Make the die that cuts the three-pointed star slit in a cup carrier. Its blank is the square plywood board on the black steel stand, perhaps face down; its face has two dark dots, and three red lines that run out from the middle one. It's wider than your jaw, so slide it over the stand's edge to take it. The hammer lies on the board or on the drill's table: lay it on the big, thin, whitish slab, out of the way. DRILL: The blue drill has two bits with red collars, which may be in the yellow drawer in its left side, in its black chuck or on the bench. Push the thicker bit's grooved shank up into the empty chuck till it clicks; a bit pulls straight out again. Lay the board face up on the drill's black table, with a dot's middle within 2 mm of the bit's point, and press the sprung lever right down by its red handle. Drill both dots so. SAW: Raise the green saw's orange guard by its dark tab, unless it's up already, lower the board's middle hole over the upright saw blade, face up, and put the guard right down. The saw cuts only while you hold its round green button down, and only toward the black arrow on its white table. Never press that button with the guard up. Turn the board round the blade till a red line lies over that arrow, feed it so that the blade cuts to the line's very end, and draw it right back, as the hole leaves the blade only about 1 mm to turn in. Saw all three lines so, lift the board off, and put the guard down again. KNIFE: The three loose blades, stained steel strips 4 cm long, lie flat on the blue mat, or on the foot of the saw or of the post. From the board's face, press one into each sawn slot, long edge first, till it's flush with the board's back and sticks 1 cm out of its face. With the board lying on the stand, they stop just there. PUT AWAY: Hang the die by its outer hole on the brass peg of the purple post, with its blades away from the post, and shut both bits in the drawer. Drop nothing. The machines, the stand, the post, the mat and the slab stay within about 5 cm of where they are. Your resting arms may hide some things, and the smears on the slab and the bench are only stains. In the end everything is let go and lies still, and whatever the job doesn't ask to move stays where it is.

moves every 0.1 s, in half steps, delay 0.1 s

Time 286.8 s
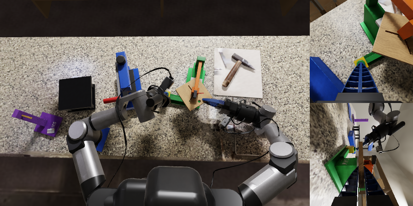C573 R552743325405500532500400500014e613701251 L506750336535582545579500439000e424704279

hold
R500500496500516500490
R499500492500532500490
R495500484498538502490
R493500485496538500490
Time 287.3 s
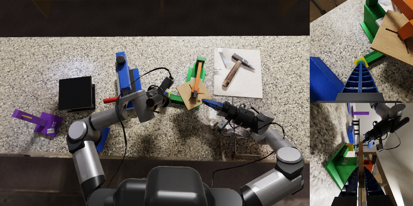C573 R551743325411500545500400499014e617697245 L506750336535582545579500439000e424704279

R491500485496538500490
R489500485498538502490
R485502485496538502490
R485500487496536502490
R489500491496520502490
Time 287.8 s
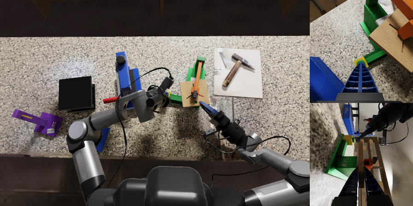C573 R548743322434500575499400499014e622695233 L506750336535582545579500439000e424704279

R489500491498518502490
R487500493500524500490
R485502491498522504490
R485500493498520504490
R485500493498520502490
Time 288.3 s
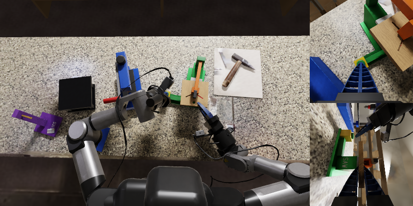C573 R546743321448500586499400499014e622699232 L506750336535582545579500439000e424704279

R485500493498518502490
R487500495498514502490
R487500495500514502490
R490500497500514502490
R490500497498512502490
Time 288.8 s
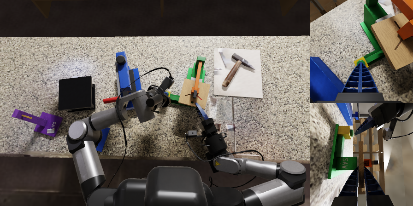C573 R544743320464500593499400500014e620707234 L506750336535582545579500439000e424704279

R490500497500512502490
R490500497500512502490
R492500499500510502490
R492500499500510502490
R492500499500512502490
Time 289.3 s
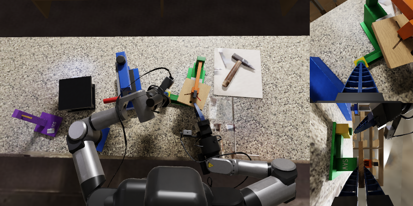C573 R542743320472500596499400500014e617714236 L506750336535582545579500439000e424704279

R490500499498512502490
R490500499498512502490
R492500499500512502490
R492500499500512502490
R496500498500508500490
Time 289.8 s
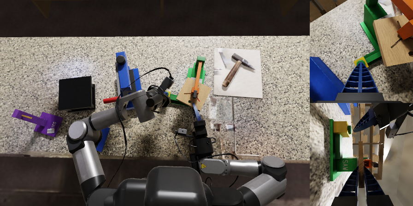C573 R541743320484500599500400500014e612722238 L506750336535582545579500439000e424704279

hold
hold
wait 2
R500500500500500502514
R500500500500500502514
R500500500500500500511
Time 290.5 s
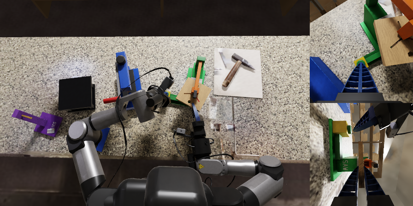C573 R540743320486500599500400500020e610724239 L506750336535582545579500439000e424704279

hold
R502500498500482500500
R501500494500466500500
R513502493500462496500
R512502495500464496500
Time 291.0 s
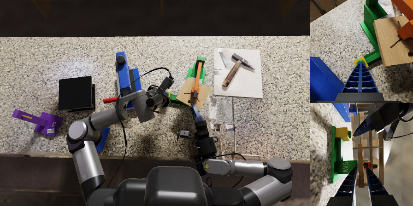C573 R539743319469499595502400500026e616715236 L506750336535582545579500439000e424704279

R516504497501466494500
R514502495502464496500
R518504496501464494500
R518504498501466494500
R516504501502466496500
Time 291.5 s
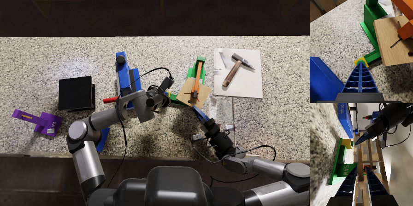C573 R540743316439499579502400500026e622699232 L506750336535582545579500439000e424704279

R516504501502466496500
R514504505501482494500
R513500505502484496500
R506500497500476500500
R512500503502478498500
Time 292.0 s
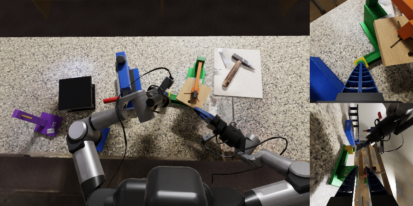C573 R542743315420499559501400501026e622694234 L506750336535582545579500439000e424704279

R508500503502478498500
R508500501502476498500
R508500503502478498500
R508500503502478498500
R506500501500476498500
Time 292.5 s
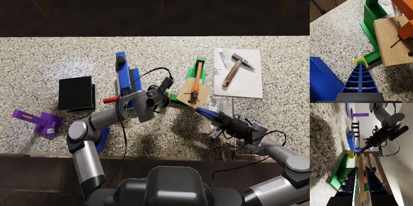C573 R544743314410500543501400500026e620694239 L506750336535582545579500439000e424704279

R508500501500476498500
R508500501502476500500
R508502501502476500500
R506502503502478498500
R505500506502488498500
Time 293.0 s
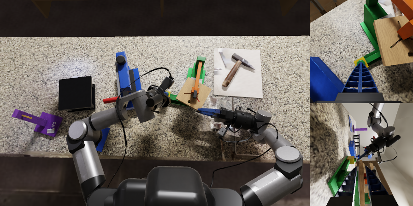C573 R545743312402500519501400501026e615699248 L506750336535582545579500439000e424704279

R501500506
hold
hold
hold
R500500502500500500474
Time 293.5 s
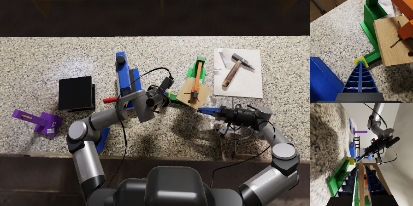C573 R545743313402500518500400500026e614700250 L506750336535582545579500439000e424704279

R500500502500500500474
R500500500500500500487
R502500500500500500487
R502500500500500500487
hold
R492500501500514500490
R486498501500528500490
R481498494498532500490
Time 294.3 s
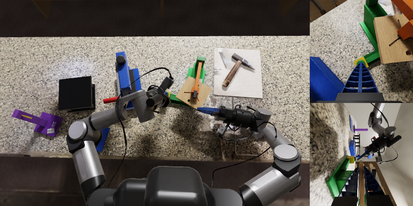C573 R544743314403500525500400499014e615698248 L506750336535582545579500439000e424704279

R481498494498532500490
R487498495498520502490
R489498495498518502490
R486500499500522500490
R486498497498520500490
